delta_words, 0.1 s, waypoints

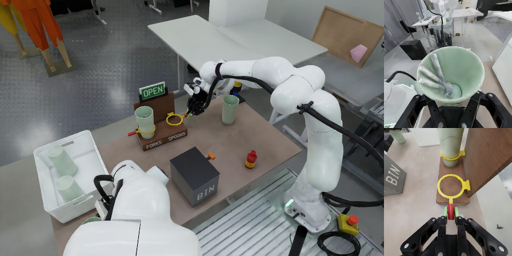R -13 886 958, -56 77 -30, -46 1 89, 17. L -341 912 308, -69 48 -54, -61 0 79, 78. Camera 982, 1 72 70, 100 -1 0

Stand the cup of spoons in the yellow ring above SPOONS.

R right 0 tipaway 0 close 17 L right 1 up 16 ccw 1 close 40
